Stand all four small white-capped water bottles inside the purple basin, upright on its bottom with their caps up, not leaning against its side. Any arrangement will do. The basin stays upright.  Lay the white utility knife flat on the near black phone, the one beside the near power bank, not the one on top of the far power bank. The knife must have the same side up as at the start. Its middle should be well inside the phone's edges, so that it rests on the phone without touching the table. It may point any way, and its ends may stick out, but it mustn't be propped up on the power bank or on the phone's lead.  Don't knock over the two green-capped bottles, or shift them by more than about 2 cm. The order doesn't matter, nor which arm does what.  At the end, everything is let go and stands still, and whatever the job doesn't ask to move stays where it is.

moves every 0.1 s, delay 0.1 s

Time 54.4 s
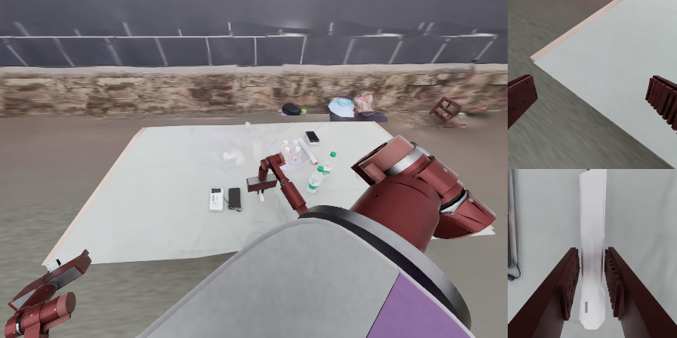C547 R506711395497599517597499523020e563651311 L317685293448560560576501565093e413651176 E460548

R438499514500502500490
R444498512
R460498509
R474499506
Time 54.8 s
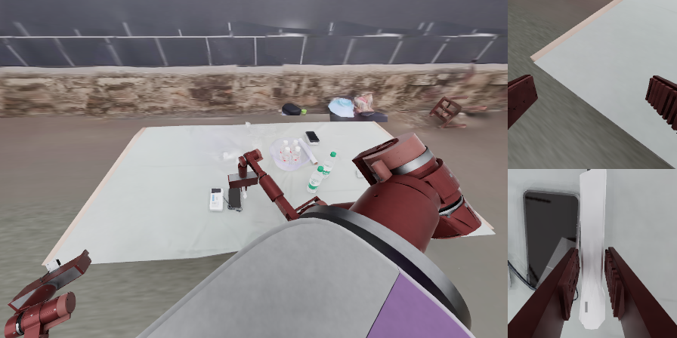C547 R482710400497599517598500521020e546646320 L317685293448560560576501565093e413651176 E460548

R488500503
R497500501
hold
hold
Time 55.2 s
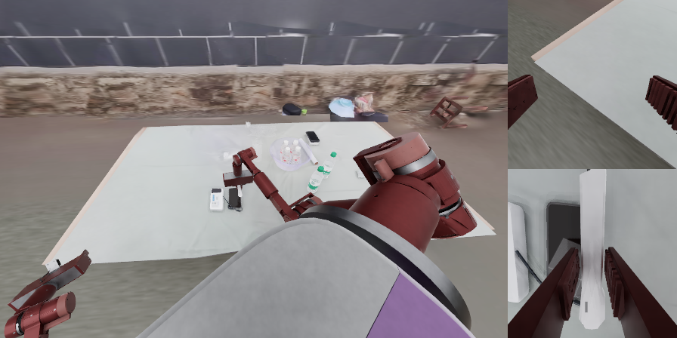C547 R477710402496598517598500521020e541644322 L317685293448560560576501565093e413651176 E460548

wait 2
R495503500
R489506499500501500490
R483514499
R481520500500501500490
R487522499
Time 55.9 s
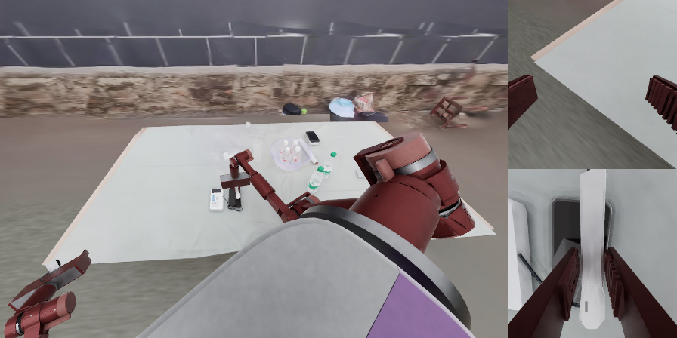C547 R472715401497598517598500519020e539643323 L317685293448560560576501565093e413651176 E460548

R493522499500501500490
R497519500
R499516500
R500513500
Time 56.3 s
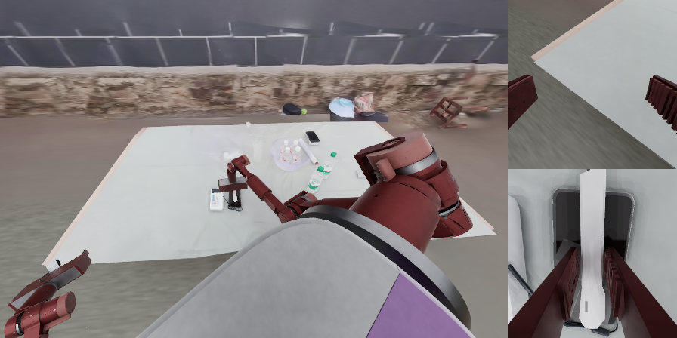C547 R469723401497598517598500518020e536641324 L317685293448560560576501565093e413651176 E460548

R500511500
R500509500
R500507500
R500504500499500500521
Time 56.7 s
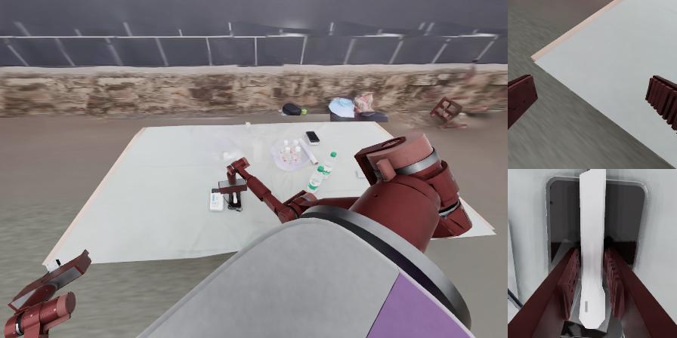C547 R469727401497598517598500518020e536641324 L317685293448560560576501565093e413651176 E460548

R500501500499500500521
R501500500500500500515
hold
hold
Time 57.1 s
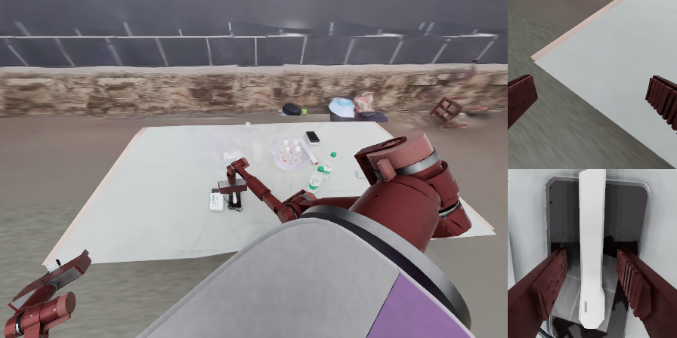C547 R469727401497599517598500518040e536641325 L317685293448560560576501565093e413651176 E460548

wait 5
R500491499
R500482499
R500463498
R501447496
R501441494
